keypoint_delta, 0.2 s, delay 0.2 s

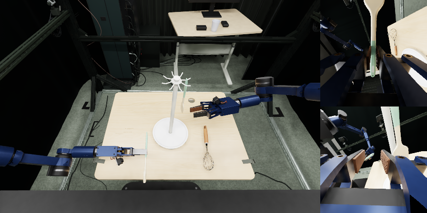R 147 526 401, -98 5 -20, -17 36 92, 34. L -73 614 258, 100 1 0, -1 95 32, 10. Base. Camera 803, 0 77 64, 100 1 0

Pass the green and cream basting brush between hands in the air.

R398557434488461548502516518 L500500500500490497500509504 B500500500
